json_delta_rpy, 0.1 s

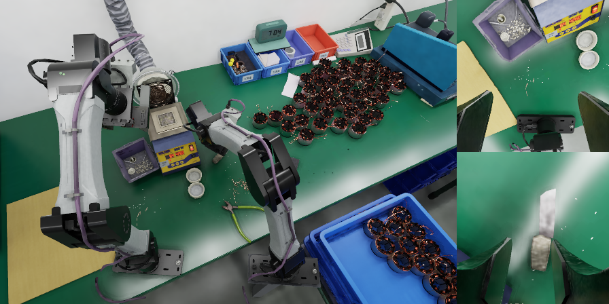R 397 18 49, 54 -23 -81, -48 -87 -7, 41. L 272 242 309, 48 1 -88, 1 -100 -1, 87. Camera -134 -24 852, 53 1 -85, 5 -100 2

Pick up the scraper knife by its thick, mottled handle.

{"right": {"position": {"x": -1.2, "y": -0.3, "z": -2.7}, "rotation": {"roll": -0.5, "pitch": 0.2, "yaw": -0.3}}}
